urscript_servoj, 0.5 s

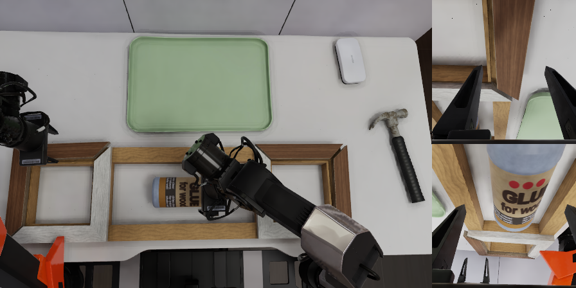R joints 52 112 -96 54 9 142, 217 -10 103, 4 34 -94, -100 -1 -5, 94. L joints 3 111 -94 71 -8 -89, 314 322 90, 1 -14 -99, 100 5 1, 61. Camera 146 1 873, 21 -6 -98, -2 -100 6
servoj([0.9099, 1.9570, -1.6668, 0.9371, 0.1569, 2.4718]) # right
rq_move(0) # right
servoj([0.0556, 1.9401, -1.6475, 1.2339, -0.1395, -1.5466]) # left
rq_move(91) # left

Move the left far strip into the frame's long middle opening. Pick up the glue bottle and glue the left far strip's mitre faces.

servoj([0.9309, 2.0204, -1.7311, 0.9776, 0.1609, 2.5169]) # right
rq_move(93) # left
